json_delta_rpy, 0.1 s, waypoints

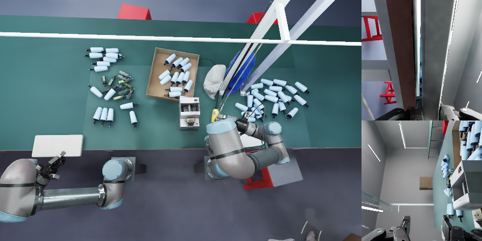R 288 -287 268, 36 93 0, 0 0 -100, 50. L 108 704 20, 83 -56 1, 0 1 100, 22. Camera -5 1 1297, 26 -6 -96, -2 -100 6

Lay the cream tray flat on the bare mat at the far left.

{"right": {"position": {"x": 0.6, "y": 0.9, "z": -0.1}, "rotation": {"roll": -0.1, "pitch": -0.1, "yaw": 0.0}}, "left": {"position": {"x": 1.0, "y": 1.1, "z": -4.8}, "rotation": {"roll": -0.1, "pitch": 0.0, "yaw": 0.1}, "grip": 0.00}}
